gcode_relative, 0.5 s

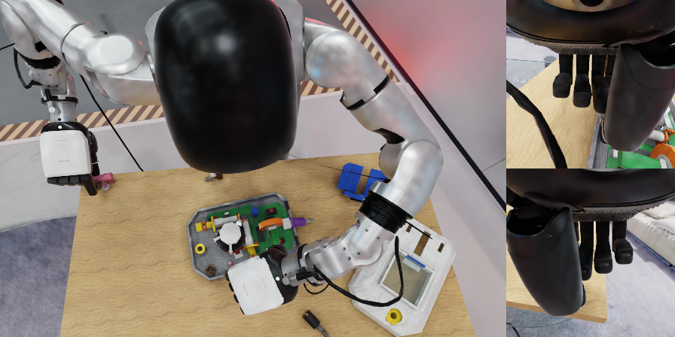R -18 -341 212, -1 0 -100, 99 10 -1, 15, tips 5 98 210, -9 157 198, -14 78 131, -32 80 122, -51 87 115. L 224 8 227, -59 6 -80, -15 97 19, 23, tips -58 -99 196, -70 -167 185, -50 -79 119, -66 -79 108, -83 -84 96. Camera 295 -6 895, -39 5 -92, 13 99 0

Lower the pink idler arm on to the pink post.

T1 G91 G1 X0.0 Y0.0 Z0.0 A0.0 B0.0 C0.0 S0.0
T2 G91 G1 X0.5 Y-0.4 Z0.2 A-0.1 B0.2 C0.2 S31.6
